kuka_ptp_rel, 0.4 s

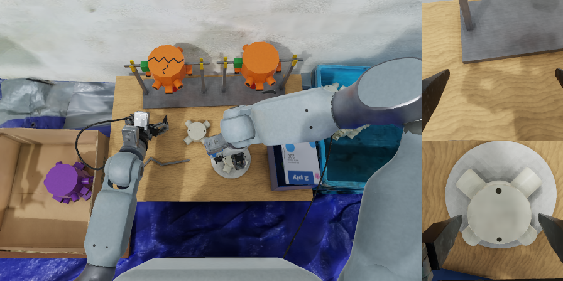R joints 35 74 -107 98 52 -37 -26, 377 -59 207, 0 0 -100, 95 32 0, 79. L joints 72 -74 -25 -100 -15 35 -2, 532 224 205, 79 -9 -60, -11 -99 0, 101. Camera 143 1 1184, 28 1 -96, 0 -100 -2

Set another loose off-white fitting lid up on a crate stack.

R: PTP_REL {A1 -0.61, A2 2.33, A3 -2.58, A4 -1.59, A5 2.43, A6 2.02, A7 2.34}
R: GRIP(38.9)
